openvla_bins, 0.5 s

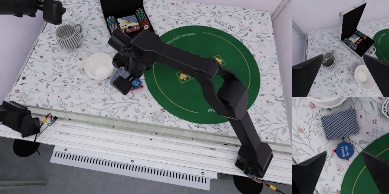R -46 -70 728, -16 28 94, 61 -72 32, 75. L -301 -289 592, 31 -37 87, 92 37 -17, 86. Camera 694, -1 -41 -91

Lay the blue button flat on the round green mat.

130 131 139 128 128 128 223 126 127 128 128 127 128 255
